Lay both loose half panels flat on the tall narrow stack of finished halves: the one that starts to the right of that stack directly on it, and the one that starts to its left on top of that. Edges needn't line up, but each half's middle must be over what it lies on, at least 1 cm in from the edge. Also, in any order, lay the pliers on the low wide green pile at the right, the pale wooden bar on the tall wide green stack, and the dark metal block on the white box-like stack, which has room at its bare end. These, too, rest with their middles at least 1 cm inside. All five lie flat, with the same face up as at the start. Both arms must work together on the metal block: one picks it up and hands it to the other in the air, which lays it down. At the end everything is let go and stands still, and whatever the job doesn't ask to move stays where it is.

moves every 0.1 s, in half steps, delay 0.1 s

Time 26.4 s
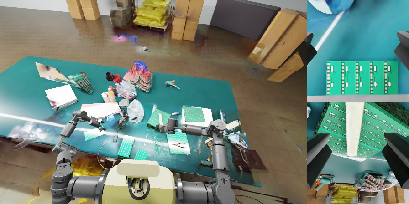C551 R525771399492579561401500486055e599684336 L380802411541590517541499409078e338728326

hold
L497514500500500500468
L497526500500500500468
L497530500500498500474
L497530500500498500493
L497522500500500500506
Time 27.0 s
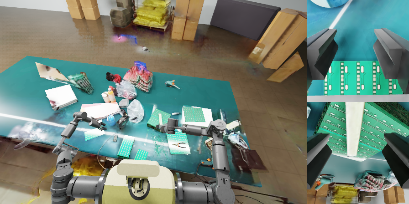C551 R525771399492579561401500486055e599684336 L379807411541590518542499409042e339729326

L497510500
L497504500
L497504497
L497506497
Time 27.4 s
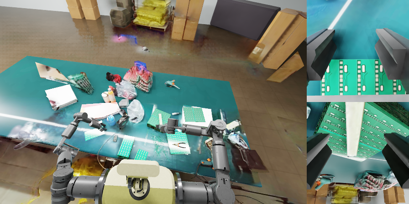C551 R525771399492579561401500486055e599684336 L379809411541590518541499409043e339730326

L497506500
L497504500
L486502498500496500500
L475502495500492500500
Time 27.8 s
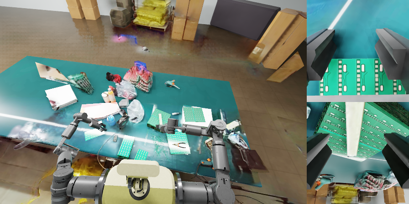C551 R525771399492579561401500486055e599684336 L378809411541589518542499409043e338730325

L471502494500490500500
L470504492499490502500
L471504491500492500500
L471504491500492500500
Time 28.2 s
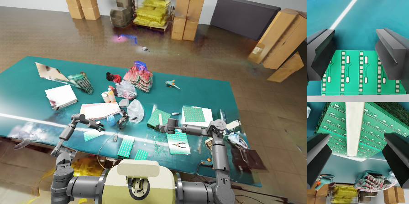C551 R525771399492579561401500486055e599684336 L373809410540589522547500412043e335731321

L470504492499490502500
L470502492499490502500
L478502492500494500500
L478502492500494500500
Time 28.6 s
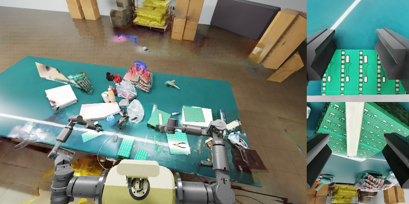C551 R525771399492579561401500486055e599684336 L368809409539589525552500415043e332731318

L474504491499490502500
L469504490499488502500
L469502487499488502500
L468504486499488502500
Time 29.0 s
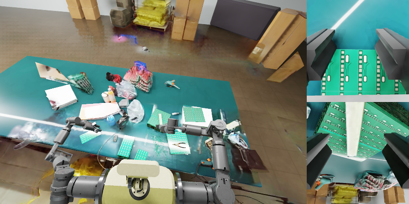C551 R525771399492579561401500486055e599684336 L363809407537589527559500419043e329732314

L469504487500490500500
L469504487497490500500
L469504487497488500500
L470504485499488502500
